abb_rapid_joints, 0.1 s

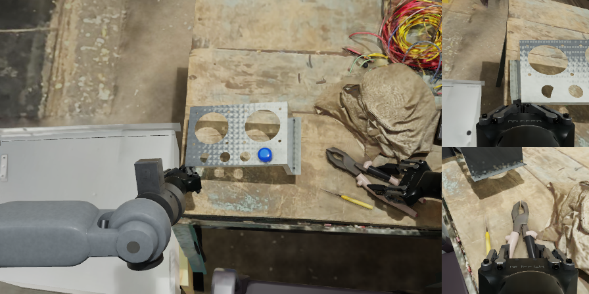R joints -15 41 -34 24 29 21 -75, 524 -479 13, 26 60 -76, 92 -40 0, 43. L joints 32 -78 49 -91 -88 -7 -75, 475 -101 23, 67 -8 -74, 13 -96 23, 2. Camera 147 -228 945, 38 8 -92, 19 -98 0
T_ROB_R: MoveAbsJ [-15.3,41.1,-34.1,24.2,29.1,21.3,-74.9], vmax, fine, tool0;
T_ROB_R: g_MoveTo 43.4;
T_ROB_L: MoveAbsJ [32.5,-77.8,49.4,-91.2,-88.1,-6.5,-75.1], vmax, fine, tool0;
T_ROB_L: g_MoveTo 2.1;

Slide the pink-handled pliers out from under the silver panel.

T_ROB_R: MoveAbsJ [-14.4,41.1,-37.0,23.6,30.8,21.8,-74.5], vmax, fine, tool0;
T_ROB_R: g_MoveTo 73.3;
T_ROB_L: MoveAbsJ [32.6,-77.7,49.5,-91.3,-88.3,-6.3,-74.9], vmax, fine, tool0;
T_ROB_L: g_MoveTo 0.0;
